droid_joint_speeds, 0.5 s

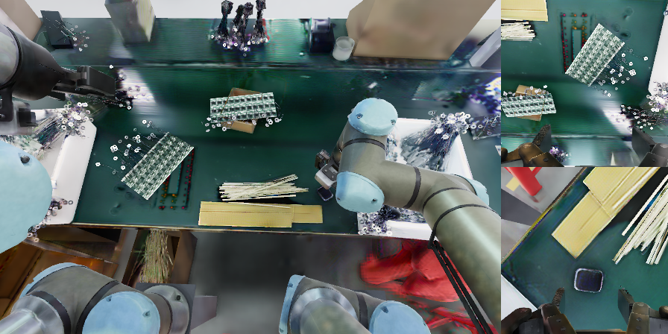R joints 76 -100 139 -129 -91 34, 351 -203 80, 1 0 -100, 74 68 0, 62. L joints 72 -126 113 -103 -82 -16, 373 310 414, 46 1 -89, -1 100 0, 87. Camera 63 2 761, 44 3 -90, 3 -100 -2

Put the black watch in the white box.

[0.00, 0.15, 0.08, -0.23, 0.00, 0.02, 0.29, 0.00, 0.00, 0.00, 0.00, 0.00, 0.00, 0.00]
